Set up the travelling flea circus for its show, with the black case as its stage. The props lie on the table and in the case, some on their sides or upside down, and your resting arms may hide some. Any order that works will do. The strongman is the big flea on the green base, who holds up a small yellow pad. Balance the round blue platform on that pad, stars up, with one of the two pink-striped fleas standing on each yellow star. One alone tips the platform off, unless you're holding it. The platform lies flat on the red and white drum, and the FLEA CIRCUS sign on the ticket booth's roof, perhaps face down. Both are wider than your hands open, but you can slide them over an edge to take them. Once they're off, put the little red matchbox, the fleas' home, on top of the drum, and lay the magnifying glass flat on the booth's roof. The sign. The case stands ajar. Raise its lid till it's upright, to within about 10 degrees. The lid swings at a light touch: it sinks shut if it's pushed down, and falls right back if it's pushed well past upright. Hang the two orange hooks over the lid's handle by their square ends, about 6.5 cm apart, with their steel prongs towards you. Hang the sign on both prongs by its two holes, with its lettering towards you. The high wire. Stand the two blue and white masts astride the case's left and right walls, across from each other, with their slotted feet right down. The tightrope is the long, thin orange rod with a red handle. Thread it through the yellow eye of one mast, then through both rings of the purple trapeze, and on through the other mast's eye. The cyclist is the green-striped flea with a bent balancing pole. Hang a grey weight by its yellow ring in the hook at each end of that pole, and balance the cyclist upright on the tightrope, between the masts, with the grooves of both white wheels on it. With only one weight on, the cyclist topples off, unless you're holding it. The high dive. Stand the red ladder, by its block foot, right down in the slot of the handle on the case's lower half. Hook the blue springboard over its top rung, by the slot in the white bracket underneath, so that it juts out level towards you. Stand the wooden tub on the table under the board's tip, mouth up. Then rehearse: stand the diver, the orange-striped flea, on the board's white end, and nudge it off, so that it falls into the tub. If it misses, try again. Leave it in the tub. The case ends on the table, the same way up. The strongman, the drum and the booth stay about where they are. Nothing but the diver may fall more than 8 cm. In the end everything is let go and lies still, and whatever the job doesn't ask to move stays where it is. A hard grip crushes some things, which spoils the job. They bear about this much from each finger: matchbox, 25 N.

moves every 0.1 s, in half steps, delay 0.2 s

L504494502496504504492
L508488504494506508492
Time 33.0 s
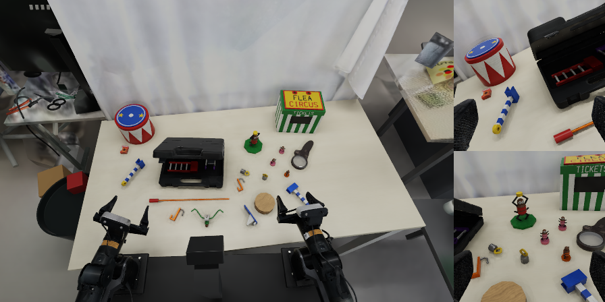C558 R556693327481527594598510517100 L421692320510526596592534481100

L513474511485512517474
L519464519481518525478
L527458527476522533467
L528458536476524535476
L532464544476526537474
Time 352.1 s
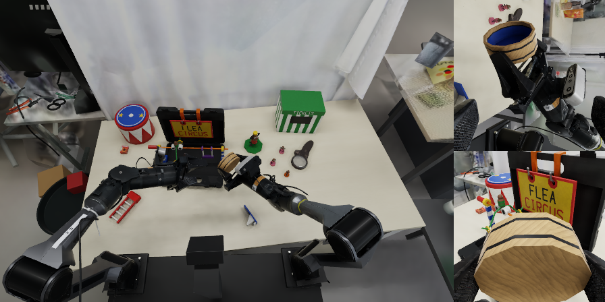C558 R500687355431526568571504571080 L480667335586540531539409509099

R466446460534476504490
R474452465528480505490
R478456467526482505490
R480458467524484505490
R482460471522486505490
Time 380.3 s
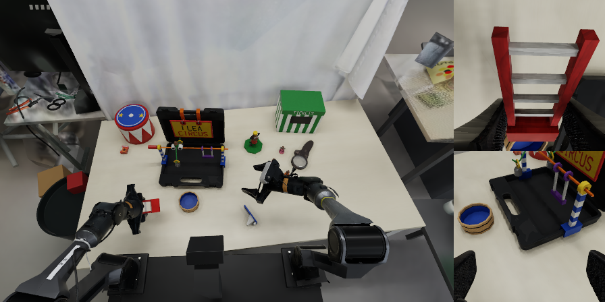C558 R520697345423550539545500589094 L424713324508591541484461591049

L564462568532544502490
L566464568532544502490
L566464568534542504490
L564464568538540506490
L562460567540538508490
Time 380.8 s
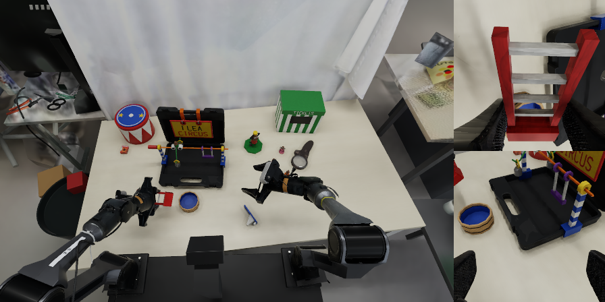C558 R520697345423550539545500589094 L436711332520585549514448584049

L561460565540538510490
L561460565542536510490
L559462563541534514490
L555464563543532516490
L549464561543528520490
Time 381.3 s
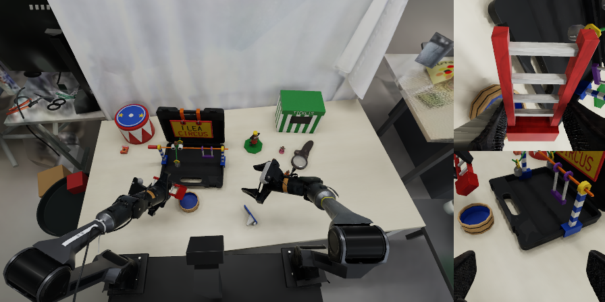C558 R520697345423550539545500589094 L448710341529576558541435564049

L545466560545526524490
L539468558543520528490
L533468558542518530490
L527470554540516532490
L525472549540516532490
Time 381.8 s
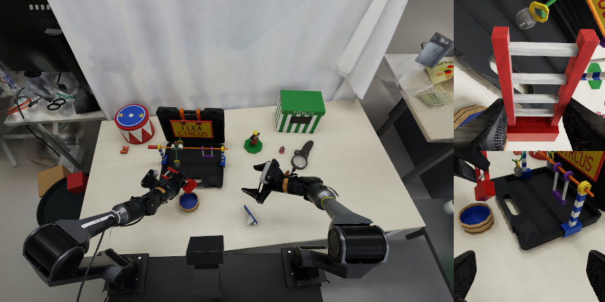C558 R520697345423550539545500589094 L457710349531567567564433537049

L522474545538514534490
L518476543536512536490
L516476539534512538490
L512478537532510538490
L508478532532508540490
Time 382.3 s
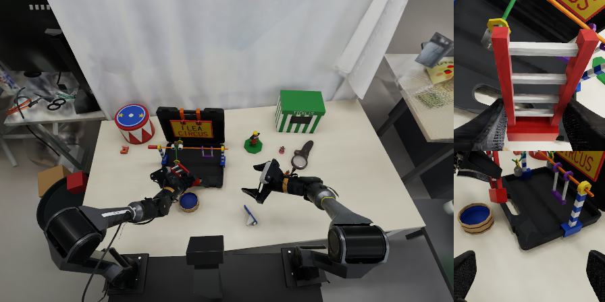C558 R520697345423550539545500589094 L460711354524560576585449514049

L506478530530506540490
L504478528528504540490
L503480526526504541490
L503482522524504537490
L503484520520502533490
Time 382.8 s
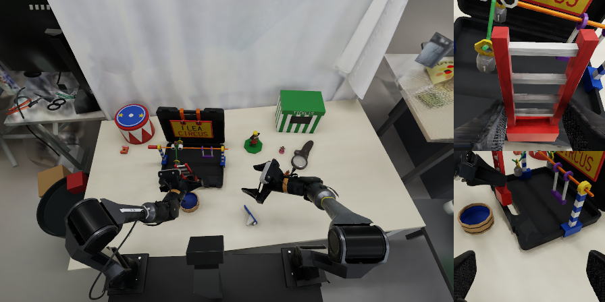C558 R520697345423550539545500589094 L461713357512554583597477500049

L505486520515500519490
L507488520510498509490
L509490519508498502490
L511486519506498498490
L511486519506498498490
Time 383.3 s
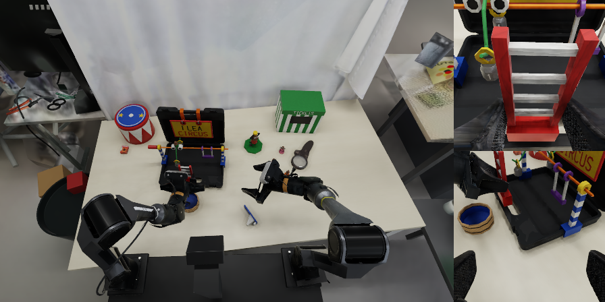C558 R520697345423550539545500589094 L460716357504551586600498496049

L511486519506498496490
L509484517506498496490
L509482517506498494490
L509482515506498496490
L509482515506498494490
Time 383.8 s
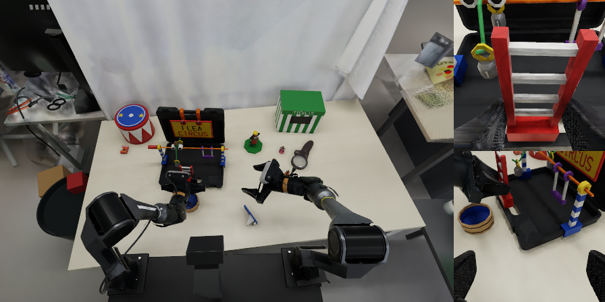C558 R520697345423550539545500589094 L460717358503551586600500496049

L509482515506498494490
L509482515506498494490
L507482512506498496490
L503486510
L500490506
L498496504
hold
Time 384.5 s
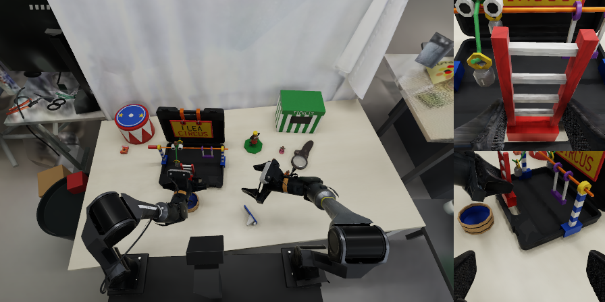C558 R520697345423550539545500589094 L461716359504549587600499496049

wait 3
L502500500
L502502498
L504506498498502500490
L504510498
L504512498496502502490
L504514498
L504514498
L506514498
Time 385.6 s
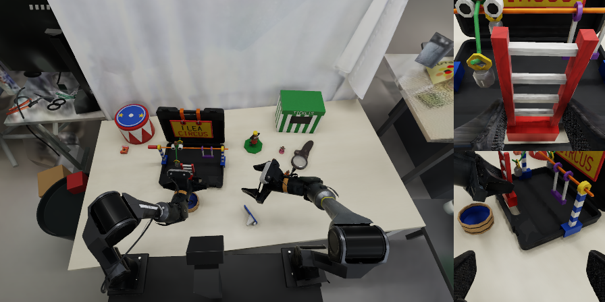C558 R520697345423550539545500589094 L461716360503549587600499497049

L506514498
L506512500
L504516502498500496490
L504518502498500494490
L502520500
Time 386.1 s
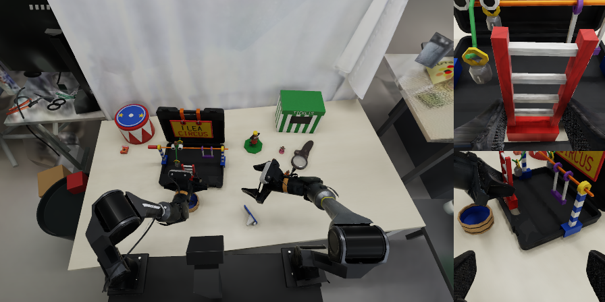C558 R520697345423550539545500589094 L462718360503550587600499497049

L502522500498500496490
L498518500
L496518500
L494518500500498498490
L494516500
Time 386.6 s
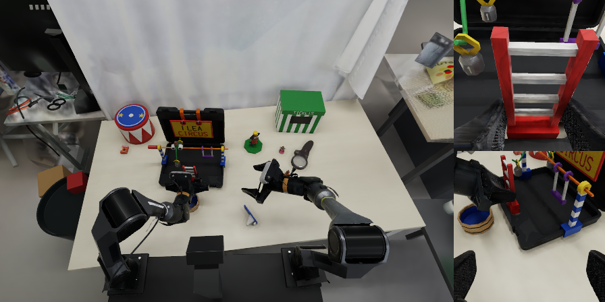C558 R520697345423550539545500589094 L463721360505550586600496497049

L492516498
L492518498498500502490
L490516497
L490512495496500504490
L490508495
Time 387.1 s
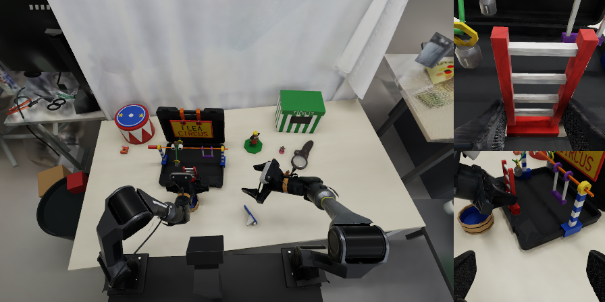C558 R520697345423550539545500589094 L463724360505550587600494498049

L490508495
L490508495
L490508495
L492508496
L494506496
L498504496
L500502498
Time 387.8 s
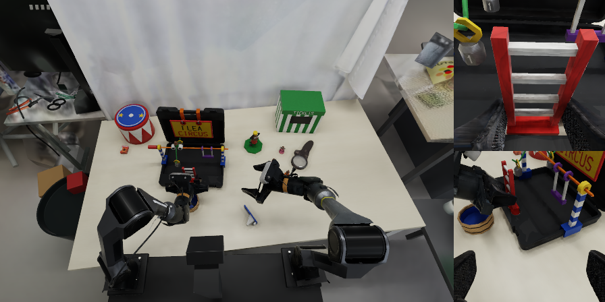C558 R520697345423550539545500589094 L462725360504550586600495498049

L500502498
hold
L500502498500500500514
hold
L500502498500500500496
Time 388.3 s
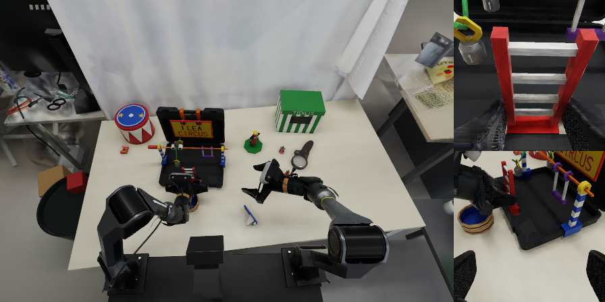C558 R520697345423550539545500589094 L462725360504551586600496498051

L500500500500500500489
L500500500500502500495
hold
hold
hold
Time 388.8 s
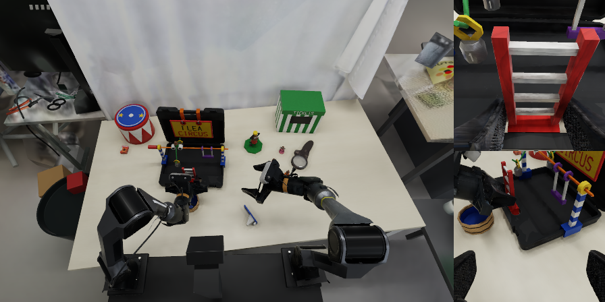C558 R520697345423550539545500589094 L462725360504551586600496498051

L502500500500500500511
L502500500500500500511
L502500500500500500505
hold
hold
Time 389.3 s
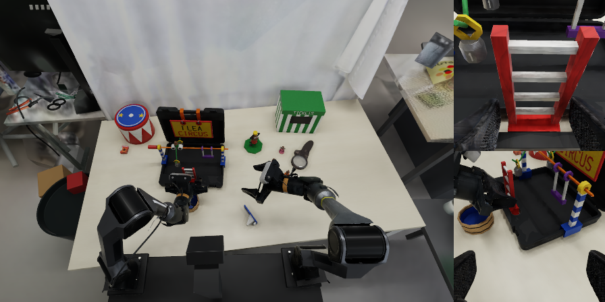C558 R520697345423550539545500589094 L462725360504551586600496497060

hold
L502498498
L502496494
L501490482
L499484474
L499484474
L497486476
L497486478
L497488480
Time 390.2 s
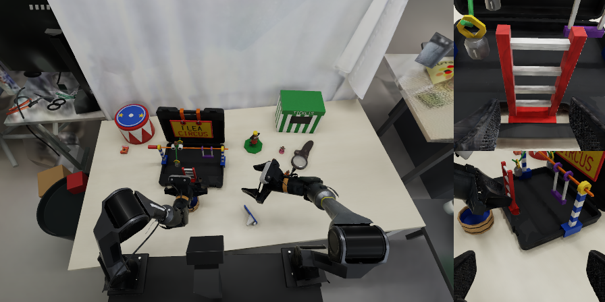C558 R520697345423550539545500589094 L462723357504551586600496498060

L497488482
L499488482
L499488484
L499490486
L497492490
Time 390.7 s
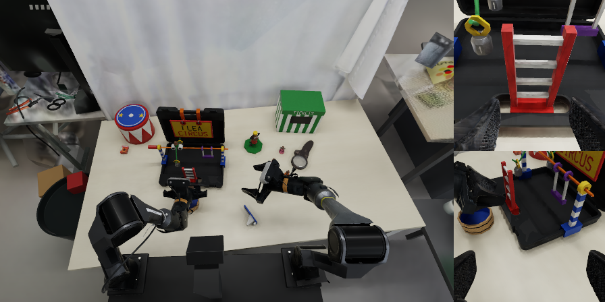C558 R520697345423550539545500589094 L462721353504551586600496498060

L496494492
L498494496
L498494498
L498496498
L498496498
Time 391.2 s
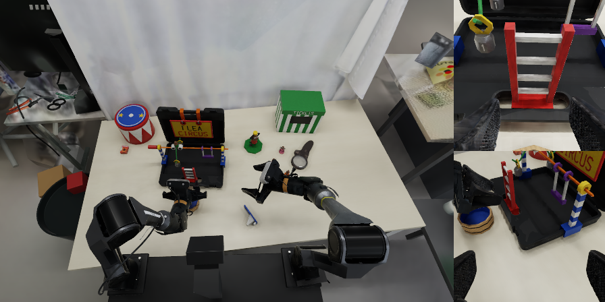C558 R520697345423550539545500589094 L461721352504551586600496498060

hold
L500496500
hold
hold
hold
hold
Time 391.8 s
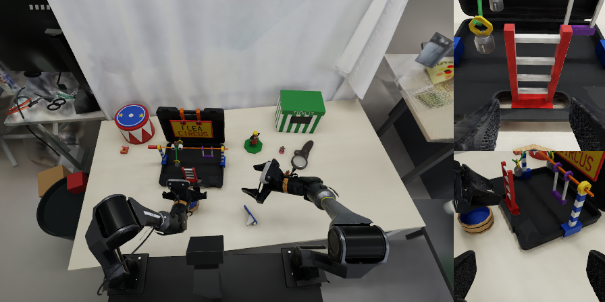C558 R520697345423550539545500589094 L461720351504551586600496498060

R500502498500506500500 L498494492
R500504496498512502500 L497488484
R502510492492524504500 L477472475494506496500
R503516486488534505500 L458458470490510493500
R505514490490530505500 L463468474488510495500
R507514490490528505500 L459470480486512495500
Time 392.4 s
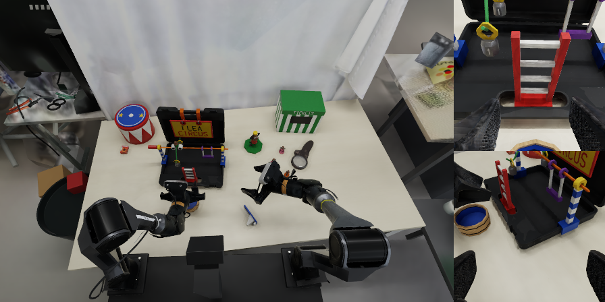C558 R520699345426551544552502586094 L460716349506551586600494496060

R507512490490528505500 L451466483484516495500
R505514486488530505500 L441458485482520493500
R507512490490524503500 L463474486486518497500
R507514490488524503500 L469468484492522502500
R507516488486526503500 L465458484496526504500
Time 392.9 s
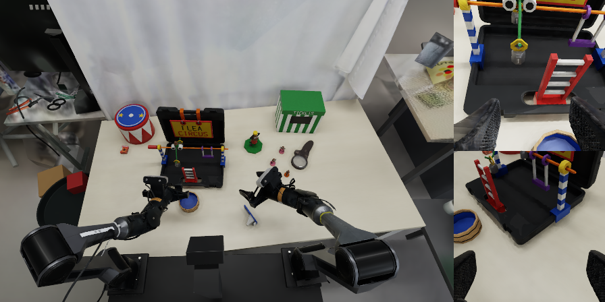C558 R520701343434552554567509574094 L448706346516557581599487490060

R507518484482528505500 L455446484498530504500
R509520484480530505505 L447456471495528512500
R509520484478530505505 L442462465495526520500
R509520484478530505500 L444470465497522524500
R511522483474532505500 L458478468497518522500
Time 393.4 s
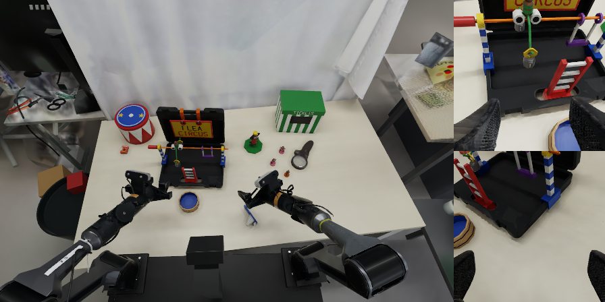C558 R521704341442557559578518560097 L438697342525559576597489477060

R511526481468536504500 L467484472497514518500
R511526479466538504500 L483490483497508512500
R509522482466540504500 L494494492498506506500
R507518484466538504500 L498494500
R505518484464538504500 L502494500
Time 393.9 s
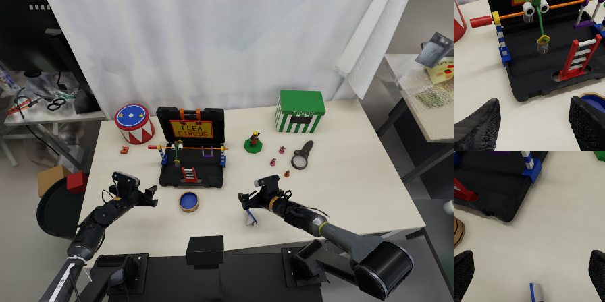C558 R523710337455568557589529535098 L430694336525563573595500468060

R505520484464538502500 L502492502
R507522482462536502500 L502492502
R507520482462536500500 L500494502
R505520482462536500500
R505520482464534500500
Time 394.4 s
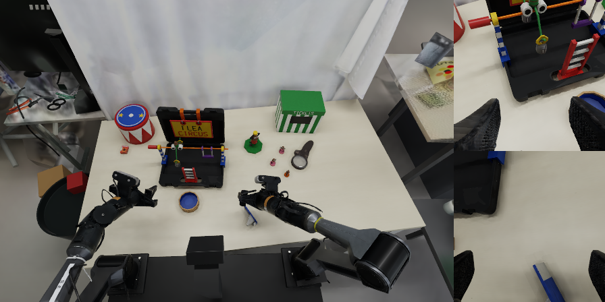C558 R524713334468581549593536502098 L430693336525564573594500467060

R507518484464536500500
R505516484462536500500
R505516484462536500500
R507516484462538502500
R507516484462538502500
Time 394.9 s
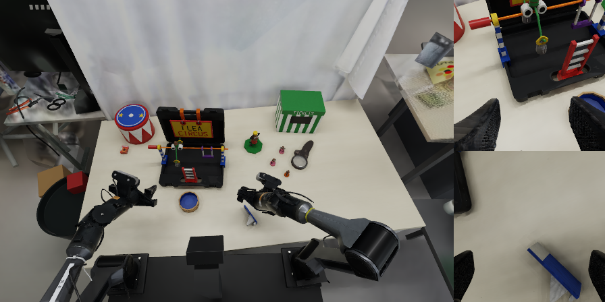C558 R524717331478591534590533471098 L430693336525564573594500467060

R507516484462538502500
R507514484462538502500
R505514484462538502500
R505512484462536502500
R505512484462536502500
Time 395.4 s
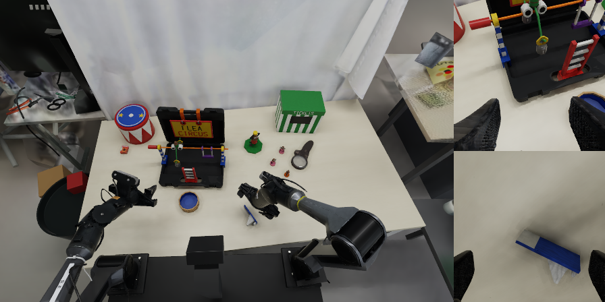C558 R525720328483597515578523442098 L430693336525564573594500467060

R505512482460536504500
R505510484464534504500
R503508484466530502500
R503504488476520501500
R503502490486512501500
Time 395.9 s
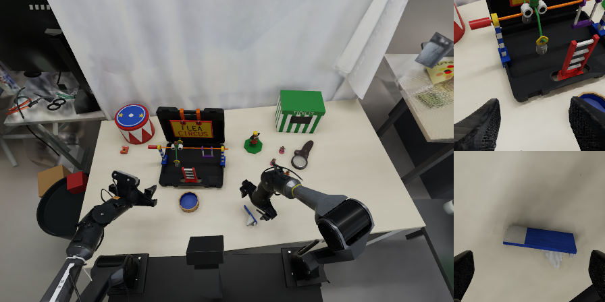C558 R525722326482598495561507421098 L430693336525564573594500467060

R502500492492506502500
R502500494494504500500
R504502494
R504500496
R502500496
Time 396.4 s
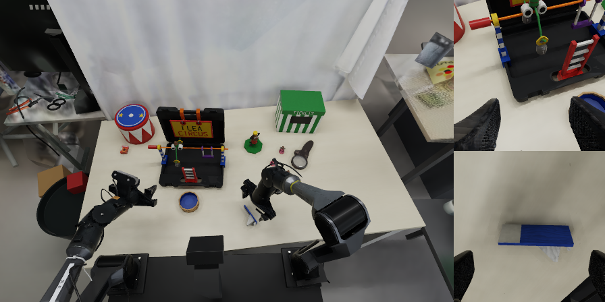C558 R525722325481597489555502417098 L430693336525564573594500467060

hold
hold
hold
hold
R498508498
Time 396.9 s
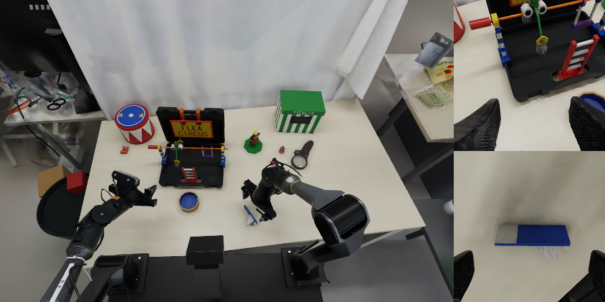C558 R525723325481597487555500416098 L430693336525564573594500467060

R496516498
R492536494
R492548494
R494542496
R492536496
R492532496
R494532496
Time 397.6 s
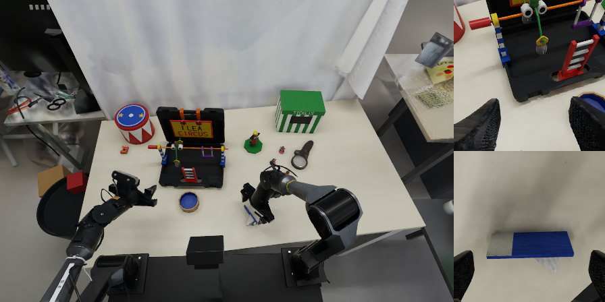C558 R525729324481597486553498415098 L430693336525564573594500467060

R494528496
R496526496
R496524496
R496520496
R496520496
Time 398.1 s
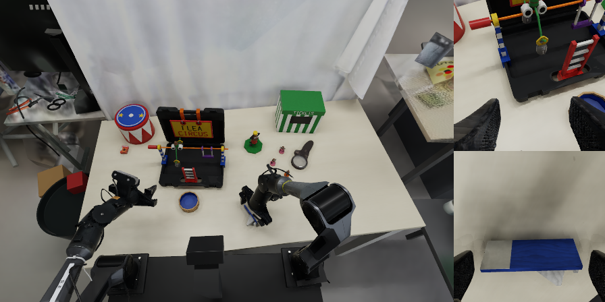C558 R523734323481597486553498415098 L430693336525564573594500467060

R498520496
R498516496
R500510496
R500506496
R502504496
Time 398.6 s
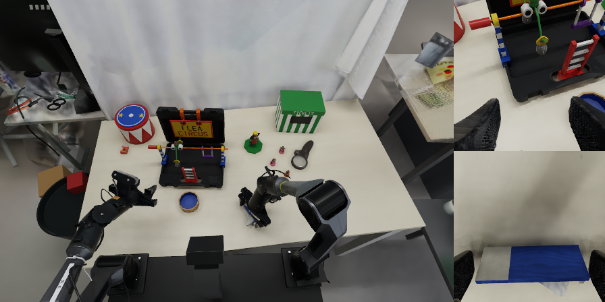C558 R523736323481597486553498415098 L430693336525564573594500467060

R502504496502496500474
R502504496502496500474
R500504498502498500486
R500504498502498500491
R500502498502500500491
